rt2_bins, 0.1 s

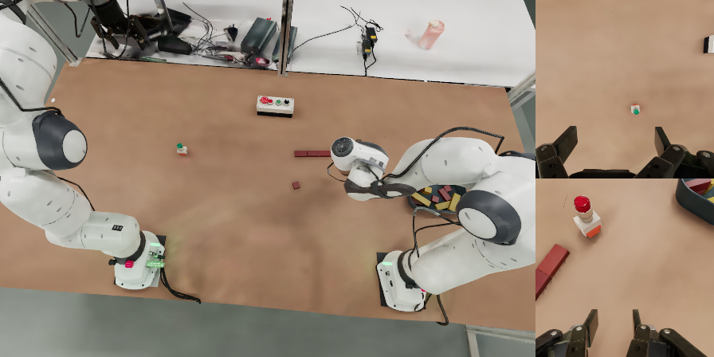R 365 -324 86, 15 -37 -92, -83 -55 8, 44. L 584 515 483, 0 -8 -100, -3 -100 8, 88. Camera -141 14 1178, 39 1 -92, 8 -100 2

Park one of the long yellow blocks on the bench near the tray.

0 131 105 129 133 132 135 128 128 128 128 128 128 128 0
